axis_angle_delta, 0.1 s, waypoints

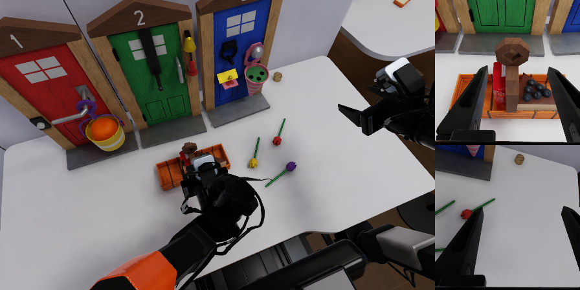R 283 -323 275, 87 1 -50, 15 -96 24, 71. L 323 34 145, 96 2 -27, 1 -100 -3, 59. Camera 66 70 677, 46 -16 -88, -34 -94 0

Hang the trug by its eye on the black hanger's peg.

right position: 0.0 0.0 0.0; rotation: 0.04 -0.62 0.78 0.2; gripper: 7.2
left position: -0.1 -0.2 -0.3; rotation: -0.63 -0.56 0.53 1.2; gripper: 5.9
